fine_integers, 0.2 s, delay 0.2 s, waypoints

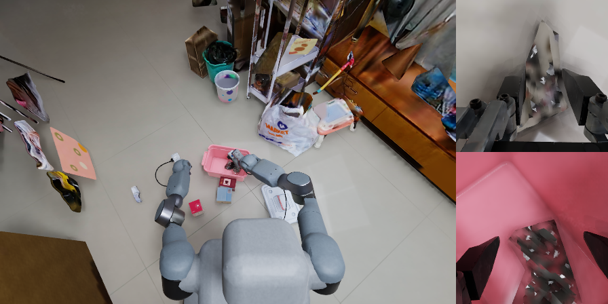R 618 50 68, 38 36 -85, 69 -73 0, 79. L 630 392 11, 41 24 -88, 51 -86 1, 35. Camera 32 57 1492, 42 0 -91, -2 -100 -1
61772,4978,6790,-26435,-10542,-7452,7921,62972,39240,1149,-28231,-7823,-7182,3491

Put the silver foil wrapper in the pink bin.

61810,5014,7029,-26495,-10312,-7489,8068,62954,39233,1149,-28227,-7803,-7017,2836
